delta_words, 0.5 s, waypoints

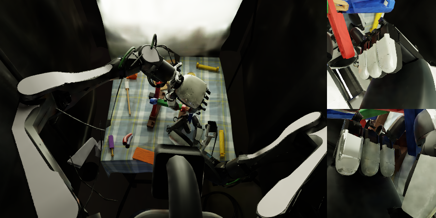R 106 707 375, 23 55 80, 95 5 -30, 13, tips 45 92 65, 45 53 70, 24 75 6, 38 73 -9, 50 73 -26. L 76 650 377, -14 90 -41, 96 3 -27, 31, tips 38 -101 73, 39 -43 75, 23 -73 11, 38 -73 -4, 48 -73 -18. Camera 755, 1 86 50, 100 -1 0

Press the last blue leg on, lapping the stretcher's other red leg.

R left 2 up 1 tipright 1 close 13t500500500i500500500 L right 1 near 1 tipaway 0 close 31t501510497i500491497m500500500
